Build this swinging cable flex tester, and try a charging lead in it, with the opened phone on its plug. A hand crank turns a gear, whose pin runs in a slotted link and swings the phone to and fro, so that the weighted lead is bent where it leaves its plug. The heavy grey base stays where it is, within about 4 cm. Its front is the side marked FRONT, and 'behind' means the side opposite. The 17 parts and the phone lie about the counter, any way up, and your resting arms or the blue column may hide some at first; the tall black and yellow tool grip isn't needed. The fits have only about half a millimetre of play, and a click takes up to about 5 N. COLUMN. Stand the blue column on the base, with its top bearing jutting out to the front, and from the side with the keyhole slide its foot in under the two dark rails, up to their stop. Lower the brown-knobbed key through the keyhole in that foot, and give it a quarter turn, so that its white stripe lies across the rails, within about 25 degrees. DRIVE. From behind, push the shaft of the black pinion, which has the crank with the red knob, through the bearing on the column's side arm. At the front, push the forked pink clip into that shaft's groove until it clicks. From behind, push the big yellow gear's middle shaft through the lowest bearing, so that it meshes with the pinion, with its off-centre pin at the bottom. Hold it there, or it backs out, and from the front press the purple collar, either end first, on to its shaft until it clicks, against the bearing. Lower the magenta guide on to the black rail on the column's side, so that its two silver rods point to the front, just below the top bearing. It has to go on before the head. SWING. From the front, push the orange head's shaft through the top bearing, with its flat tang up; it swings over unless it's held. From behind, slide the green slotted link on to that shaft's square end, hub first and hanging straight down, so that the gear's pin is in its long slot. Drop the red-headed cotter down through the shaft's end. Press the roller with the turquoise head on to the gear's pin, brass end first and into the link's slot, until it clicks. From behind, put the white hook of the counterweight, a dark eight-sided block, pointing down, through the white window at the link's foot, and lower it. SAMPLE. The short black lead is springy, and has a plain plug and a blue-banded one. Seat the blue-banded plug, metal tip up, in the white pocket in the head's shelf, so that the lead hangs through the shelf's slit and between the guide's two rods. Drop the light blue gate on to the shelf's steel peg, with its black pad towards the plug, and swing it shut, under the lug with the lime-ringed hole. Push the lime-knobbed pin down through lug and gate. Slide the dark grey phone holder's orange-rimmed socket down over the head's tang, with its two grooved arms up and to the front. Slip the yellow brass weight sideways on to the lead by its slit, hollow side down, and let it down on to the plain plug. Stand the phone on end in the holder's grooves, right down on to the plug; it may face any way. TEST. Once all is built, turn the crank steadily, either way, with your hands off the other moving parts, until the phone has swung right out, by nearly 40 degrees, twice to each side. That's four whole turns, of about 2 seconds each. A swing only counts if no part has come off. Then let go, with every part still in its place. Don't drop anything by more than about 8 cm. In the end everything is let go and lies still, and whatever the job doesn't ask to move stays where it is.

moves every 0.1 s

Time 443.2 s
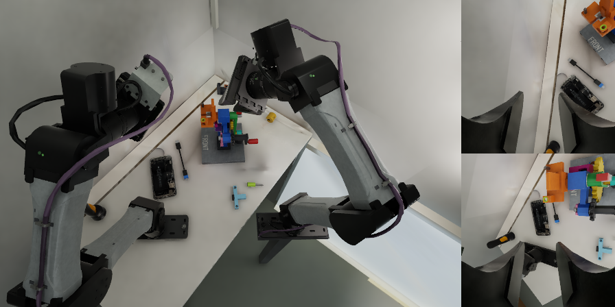C562 R496630354450570552582558501037 L448624344517555582577545455042

R460503529507497495500 L477509500504490503500
R459507528506497494500 L484507502505493502500
R460510528506498493500 L491505505505497501500
R461515528506498492500 L498499509505500500500
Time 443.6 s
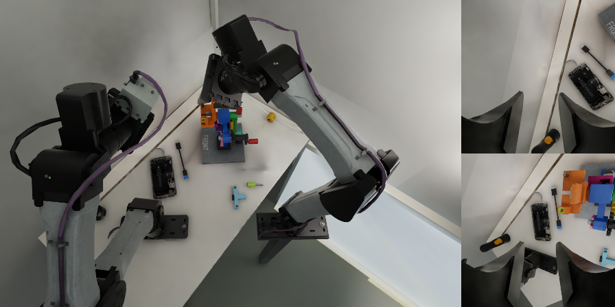C562 R483634358453573549586551508037 L441629340505555583580547464042

R463519527506498491500 L503493512506502500500
R465522525506498491500 L507490514506504499500
R467526524506498491500 L507490514506504499500
R469529522507497490500 L507489514506504499500
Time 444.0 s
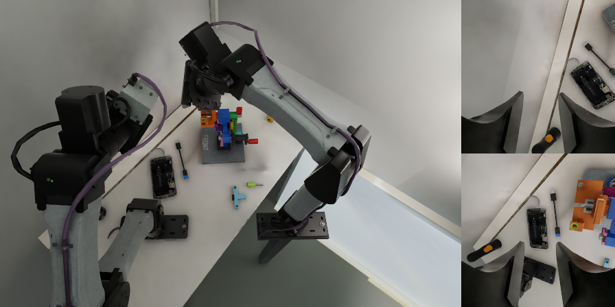C562 R473642362458577548590541512037 L440630340503555584580548465042

R470531522507497490500 L508490514505504498500
R473535520507496489500 L507491513505503498500
R475540519506496489500 L505493511503502499500
R477542518506496489500 L503497508
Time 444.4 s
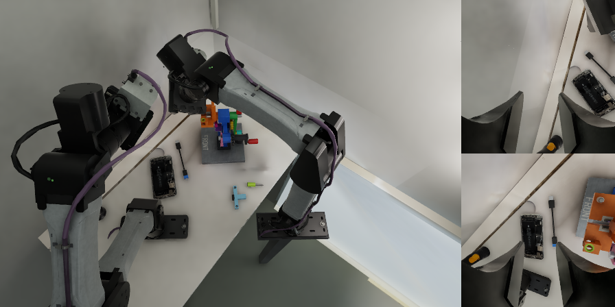C562 R465651364464579549593532517037 L441627342506551586580549466042

R480548515505496488500 L503499505
R483554512504496487500 L502500502
R485556511504496487500
R487556510504497487500 L498500499
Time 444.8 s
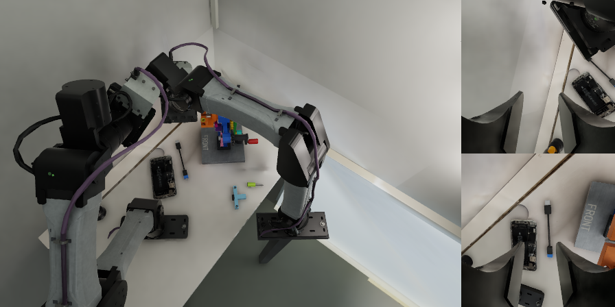C562 R459665366470582549595522522037 L442627343508551586579549464042

R488556509504497488500 L497500499
R489557508504496488500 L498500499
R492555507504496489500 L498500499
R494550507504497490500
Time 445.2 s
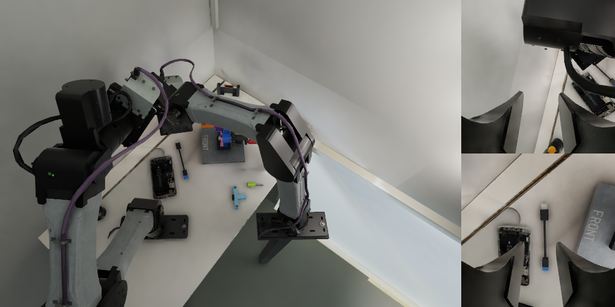C562 R456679366476583549596513525037 L442627343508551586579549464042

R496543506504498491500
R497537506504498492500
R498534505503498493500
R501529504502498493500
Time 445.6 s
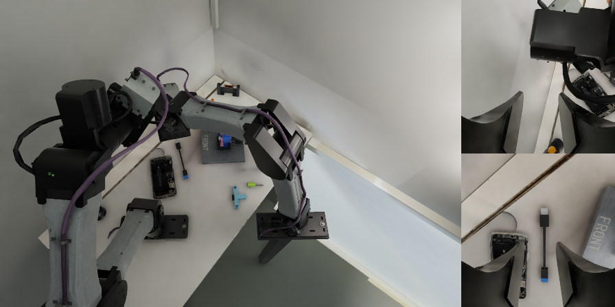C562 R454685366478583551596509527037 L442627343508551586579549464042

R502528503502498493500
R503527502502499493500
R503528501502499493500
R503529501501499493500
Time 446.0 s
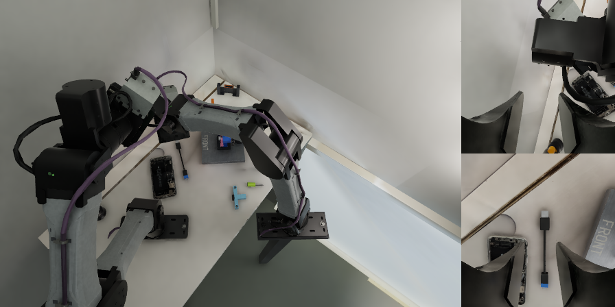C562 R454688367479583552596507528037 L442627343508551586579549464042

R504530500501499493500
R504529501501498493500
R505526500501498493500
R504523501501499494500
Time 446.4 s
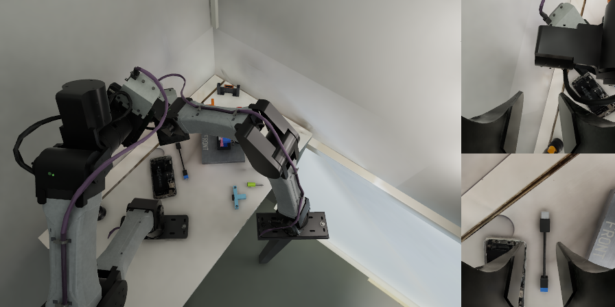C562 R453691367480583552596505529037 L442627343507551586579549464042

R505521501501499494500
R505520500500499494500
R506521500500499494500
R506520500500499494500
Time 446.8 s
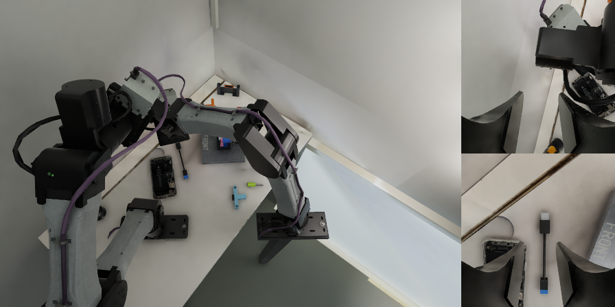C562 R453692367481583552596504529037 L442627343507551586580549464042

R505518500500499495500
R503510500500499497500
R501502501
hold
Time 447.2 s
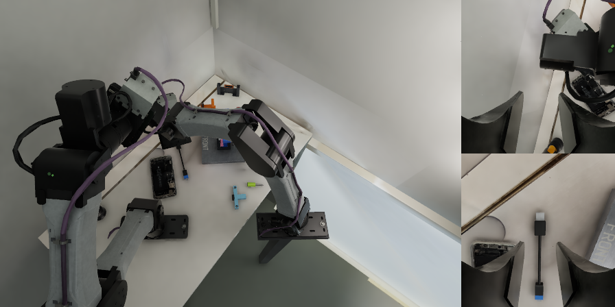C562 R454696367483584552595500530037 L442627343507551586579549464042

hold
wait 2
R501502501
R501505503500501500500
R500512505
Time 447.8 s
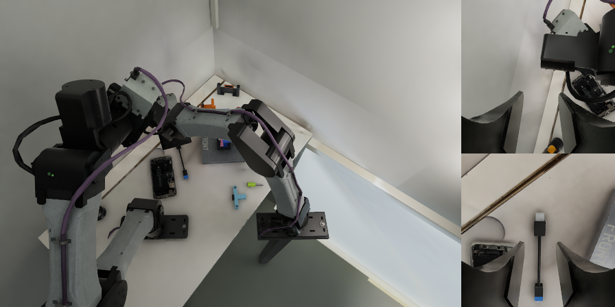C562 R454696367483584552595500530037 L442627343507551586579549464042

R499517505
R500519504499501499500
R500518504
R499514505
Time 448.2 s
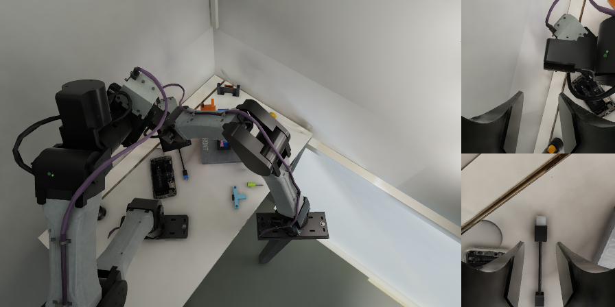C562 R454701367484584552595500530037 L442627343507551586579549464042

R499512505
R500510505
R501511504
R501511504
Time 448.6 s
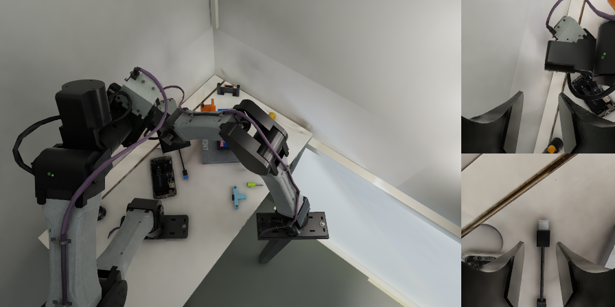C562 R453703368483584552595500530037 L442627343507551586579549464042

R502511504
R502510504
R502508504
R502506504
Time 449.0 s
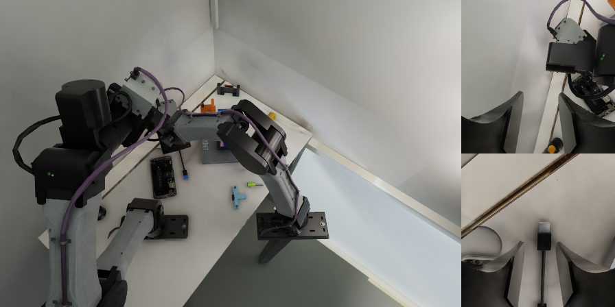C562 R453705368483584552595500530037 L442627343507551586579549464042

R503505504
R503505504
R503505503
R503505502
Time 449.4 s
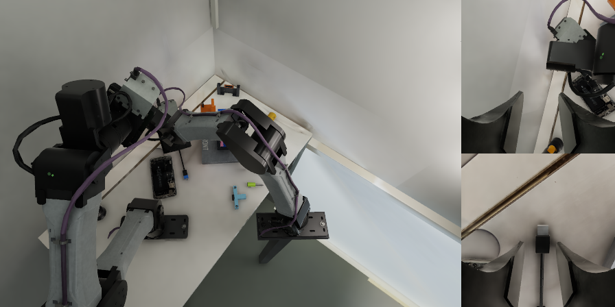C562 R453706369484584552595500530037 L442627343507551586579549464042

R501503501
R501503501
R502503500
R501503500
R501503500
R501502500
R501502499
R501502499
R501502500
R501502499
R501502499499500500468
R501502499499500500468
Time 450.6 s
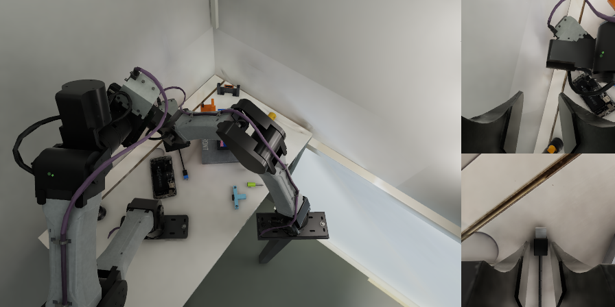C562 R454706370484583553596500529020 L442627343507551586579549464042

R500501498498500500482
R499501496498500500492
R499501496498500500492
R499501496498500500492
R500494496
R500487496
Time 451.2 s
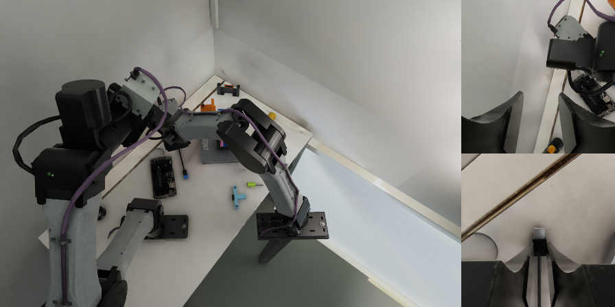C562 R454706370484583553596500529015 L442627343507551586579549464042

R500475496
R499464497
R496465498
R495469499501499503490
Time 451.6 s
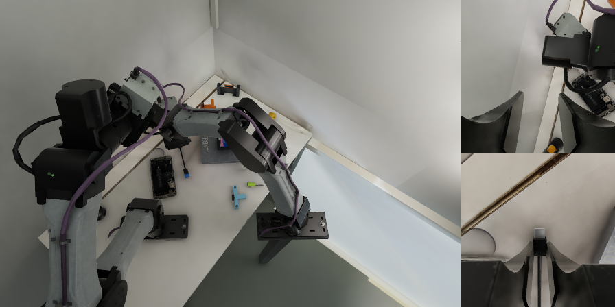C562 R455703369488586550596497529015 L442627343507551586579549464042

R495474498502499503490
R494475499502500504490
R493474500503500505490
R492474501503499505490
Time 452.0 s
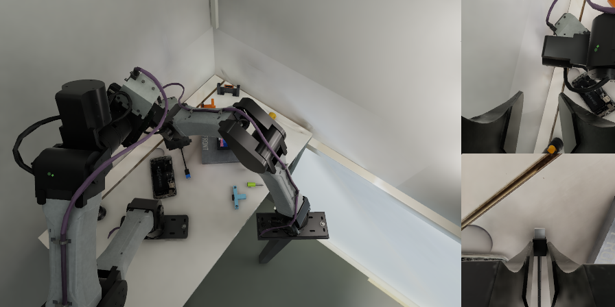C562 R456703369489586549596496529015 L442627343507551586579549464042

R492475501503499505490
R492477501503499505490
R494482500503500505490
R496491500502500503490
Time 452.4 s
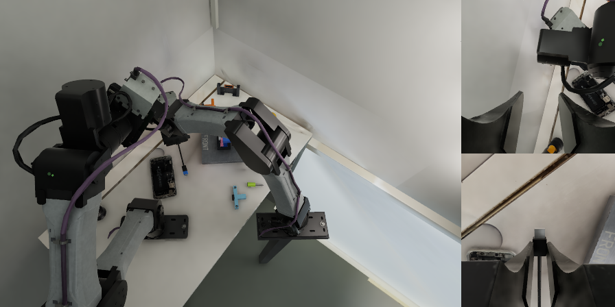C562 R454697369485584552596499529015 L442627343507551586579549464042

hold
R500505500
R500505500
R500505500
R500505500
R500505500
R500504500
R500505500
R501505499
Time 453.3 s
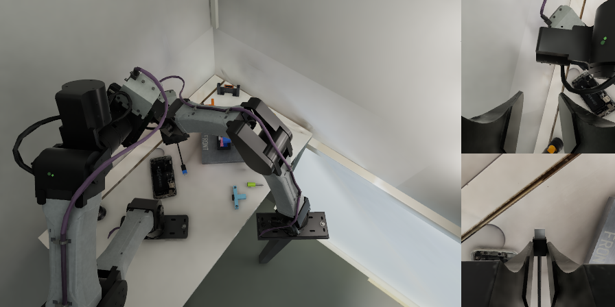C562 R454696370484584552596501529015 L442627343507551586579549464042

R501505499
R502505499
R502504499
R501504499
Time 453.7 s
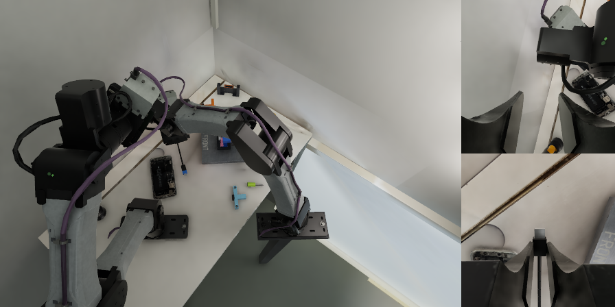C562 R454696370484584552596501529015 L442627343507551586580549464042

R501503499
R501502500
hold
R501497507500502502490 L501499499499499497500
R501493513500505505490 L502498498498497494500
R501484524501509510490 L505496497496495488500
R501476535502512515490 L508496495494494484500
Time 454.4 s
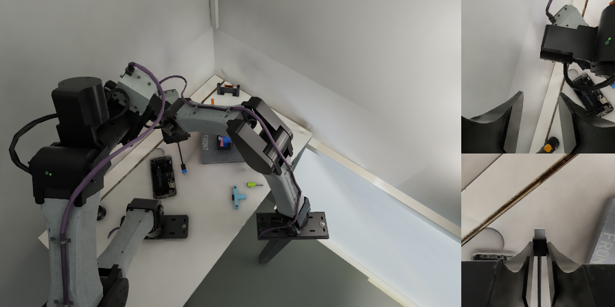C562 R455696372484584552597503524015 L441625343505551586584545468042

R500474534502511514490 L508499495494495485500
R496466536503511517490 L511500494493496483500
R492459537503511520490 L513501492493495481500
R492461533502510519490 L513500493493496483500
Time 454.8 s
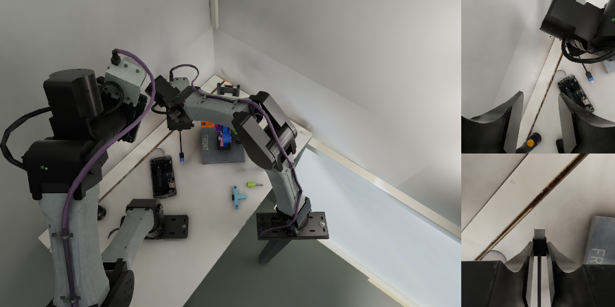C562 R457692382481582554598514512015 L442623342506553585591531474042

R496457536502511520490 L515501493493496482500
R498455536501511520490 L515501493492495481500
R497458531501510518490 L513502494493495482500
R499456532500510518490 L513502494493495482500
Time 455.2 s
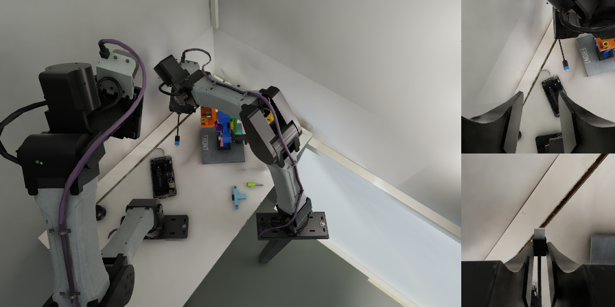C562 R457683392476578557595530499015 L444622341508555583597516480042

R502457529499511518490 L513502493492494481500
R504462525498510516490 L514501494493496482500
R509463524497510516490 L514501494493495482500
R512463522495511515490 L515502494492495481500
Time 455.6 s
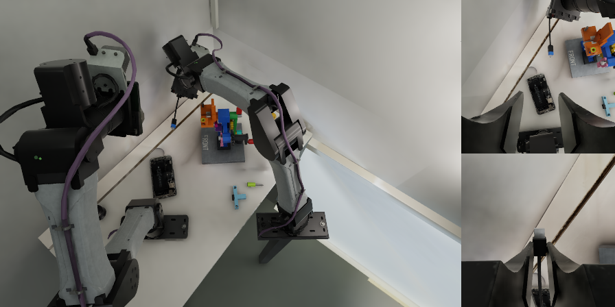C562 R459673401472575560589544488015 L446621341510557582599501488042

R512462520495510514490 L515502494493496482500
R517460515495511513490 L515501494493495481500
R521464508493510511490 L515502494493495481500
R525466502491510510490 L516501494493496481500
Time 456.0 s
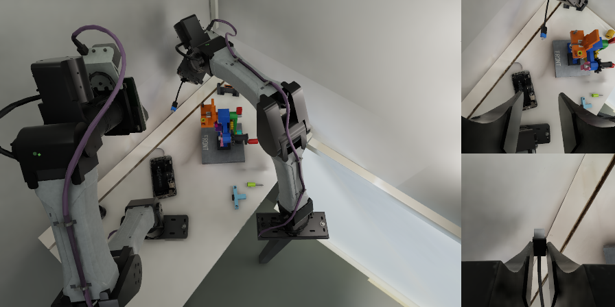C562 R465663407471574560581552475015 L448621340512558580599485496042

R529464493490509508490 L516501495493496481500
R531464484490508506490 L516502495492496481500
R534465475489507505490 L516501495492496481500
R535463466490506504490 L516501495492496481500
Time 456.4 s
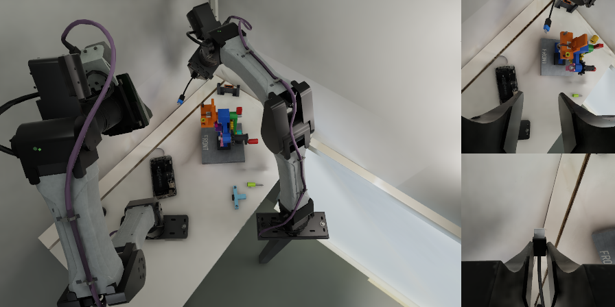C562 R474660406475581554577550461015 L450621340515560579595470504042

R535457461492506505490 L517501495493496481500
R535456459493505505490 L517502494493496481500
R526465466495503504490 L515502494494497485500
R526476464493503503490 L514503495493497485500
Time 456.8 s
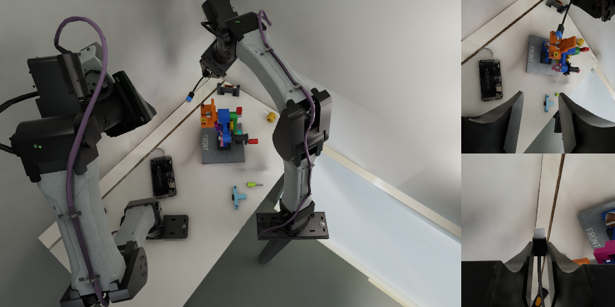C562 R483650398476583551574549454015 L453620340518560578590457512042

R527485461491503503490 L515503495493497484500
R531488455490504503490 L515504495492497483500
R526485463493504503490 L514504496493498485500
R525483462494504504490 L514505496492498485500
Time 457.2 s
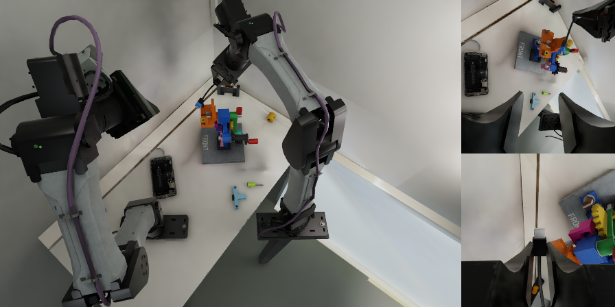C562 R491649390479587545572545447015 L455620340521560577583448517042

R525485461494504505490 L515506496491498484500
R530490455492505505490 L516507496490497482500
R524488463494504505490 L513508497491498485500
R523488463496505506490 L514509497491499484500
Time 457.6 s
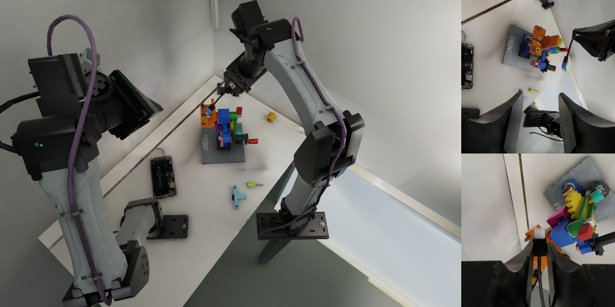C562 R500648381479589541568543440015 L457620340525560576576439523042

R523490461496505508490 L515508497491498484500
R528494456495507509490 L516508497490498482500
R521490465497505508490 L515506496492499485500
R519490465499506510490 L515505496492500484500
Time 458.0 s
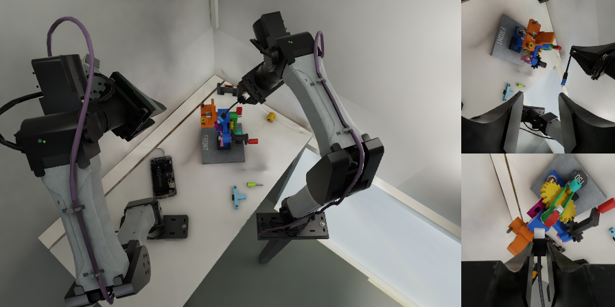C562 R509648372478589539561544434015 L459621340529561574567432530042

R520493464499507512490 L517505496491499483500
R524496463499508514490 L517505497491499482500
R525492464503510517490 L520506497489499479500
R524492465504510520490 L523505497488499476500
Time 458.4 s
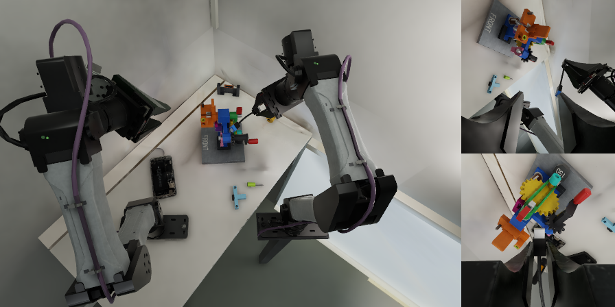C562 R520650362474588541546548425015 L462622340534562571554425539042

R513492474504506516490 L520503497490500481500
R509491480506505518490 L520501497490500480500
R508493481507504520490 L522501498490500478500
R514496480508506523490 L525503498487501475500
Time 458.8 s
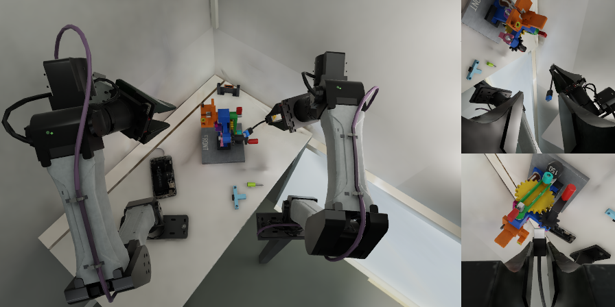C562 R528651356466582546525555420015 L466624341542562566538422549042

R514492482511505523490 L527503498486502474500
R511490486513500523490 L528500498486502474500
R509491488513497522490 L529499498485503474500
R497490492511493517490 L528499498484503475500
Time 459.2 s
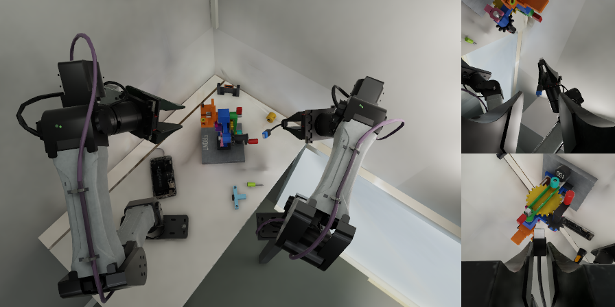C562 R538653354458572556504563422015 L472626341554560559520423560042

R484490496509489513490 L527499499483504476500
R466488502507487507490 L523499499485504479500
R457488506506487502490 L520499499487504482500
R452487511505490501490 L515498498492504487500
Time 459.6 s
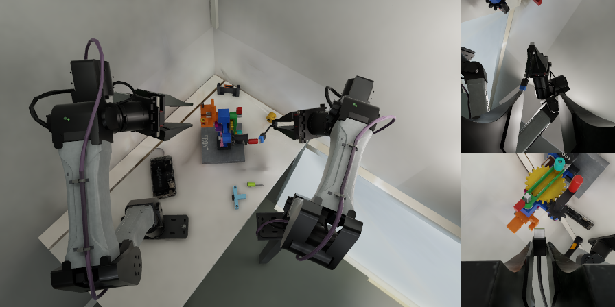C562 R528652354446568551512566425015 L476626342564557552508429570042

R457487514505496500490 L512498496495504491500
R471489514504501501490 L510498495497504493500
R474490516503505502490 L509500495498505494500
R474489517502506504490 L508500495498505495500
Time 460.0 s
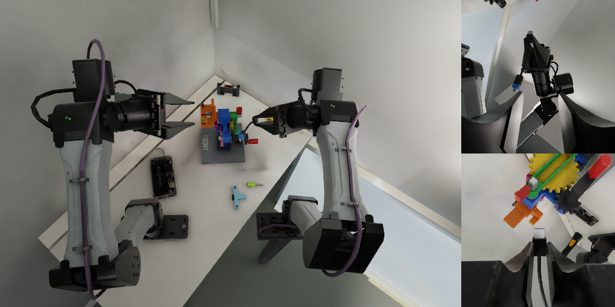C562 R516651357444568548516566427015 L477625343565556551506429571042

R473489516503506504490 L508501494498505495500
R476488515503507506490 L506500495498504496500
R482489515503509506490 L504500496499503497500
R486489513503509506490 L502499498
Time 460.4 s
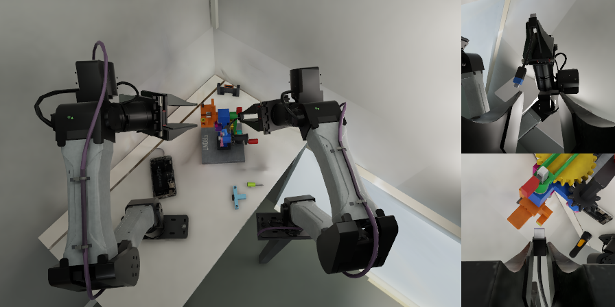C562 R507651359443566549512565425015 L479625342569554548505430571042

R488488511504508505490
R491488510504507505490
R493488508505505505490
R493488507505505505490
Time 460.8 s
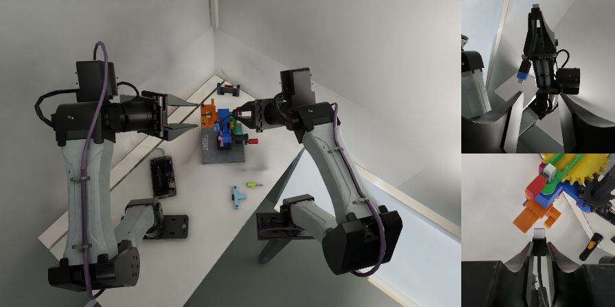C562 R504651361444565552506565424015 L479625342570554547505430571042

R492488505505505505490
R491487505505505505490
R494486505505505505490
R497485504505504504490
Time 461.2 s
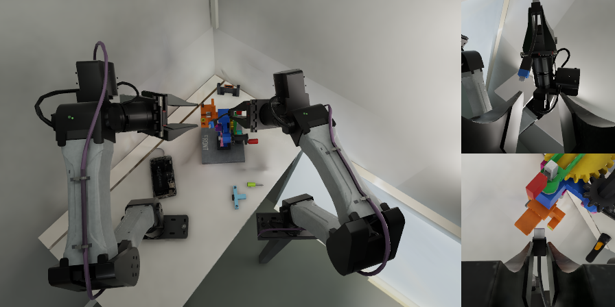C562 R501652362445564553501564423015 L479625342570554547505430571042

R499486503505502503490
R500486501506501502490
R500486500506500502490
R500487500506500502490
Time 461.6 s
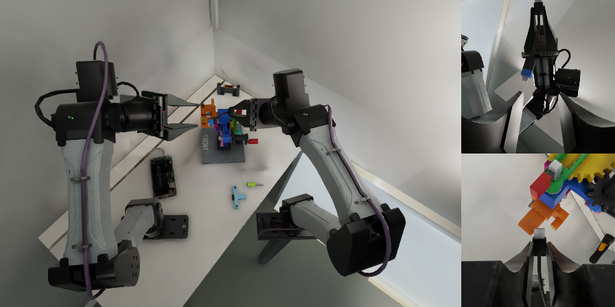C562 R501651363445563555499565424015 L479625342570554547505430571042

R499489500505500502490
R499493500503500501490
R499497500
hold
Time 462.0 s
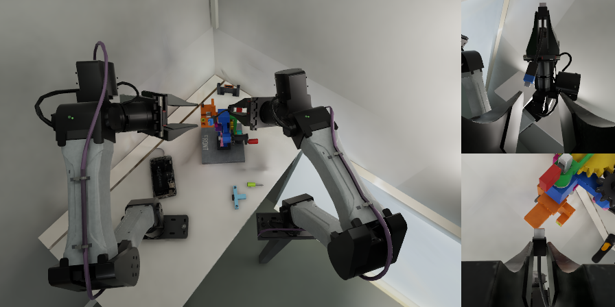C562 R501648363444560557498568427015 L479625342570554547505430571042

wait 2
L500502499502499499500
L501503499503498498500
L502505498507497496500
L503503496511496494500
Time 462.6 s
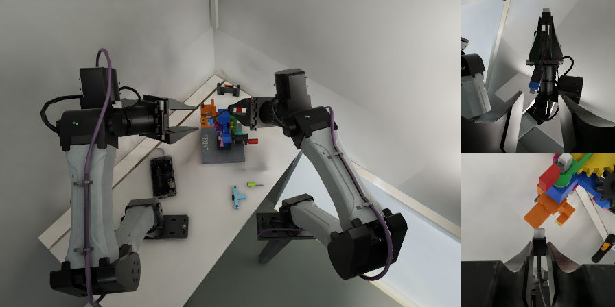C562 R501648363444560557498568427015 L479629341570552549504429570042

L505502496513495492500
L506500497514495491500
L507497501514495491500
L507496505513495491500
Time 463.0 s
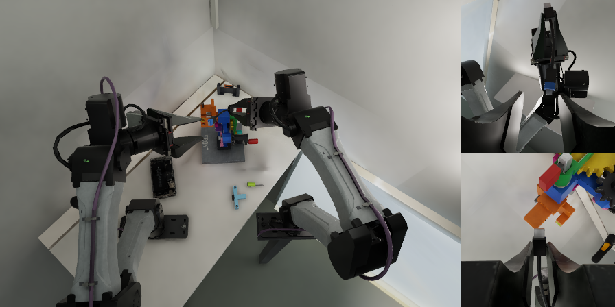C562 R501648363444560557498568427015 L482633338572541556498420560042

L508494510510495493500
L507492513507494495500
L505489514505494497500
L503490514504493498500
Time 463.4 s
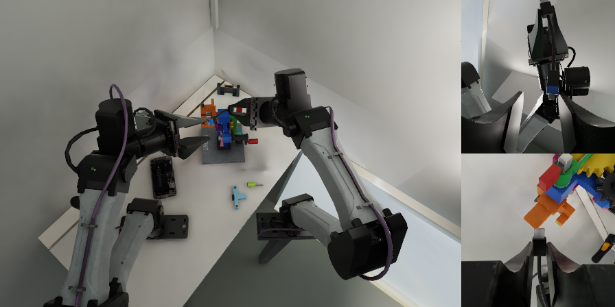C562 R501648363444560557498568427015 L485633339574535558495418557042

L503492513504493498500
L504495513503494499500
L501495512502494499500
L500493512502494499500
